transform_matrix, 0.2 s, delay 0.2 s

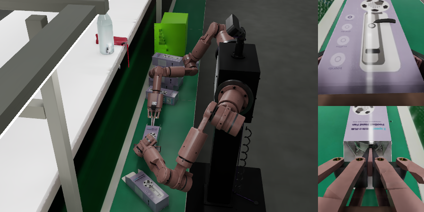R 369 -42 47, 1 70 -71, 100 -1 0, 0. L 365 113 24, 0 -80 -60, -100 0 0, 78. Camera 114 1551 1291, 11 -82 -56, -99 -14 0
right matrix: 0.008 1.000 0.008 0.369 0.715 -0.011 0.699 -0.042 0.700 0.000 -0.715 0.047; gripper: 0.000
left matrix: -0.003 -1.000 -0.003 0.365 -0.603 0.004 -0.798 0.113 0.798 -0.001 -0.603 0.024; gripper: 0.078

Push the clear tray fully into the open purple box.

right matrix: 0.008 1.000 0.008 0.369 0.708 -0.011 0.706 -0.038 0.706 0.000 -0.708 0.047
left gripper: 0.074
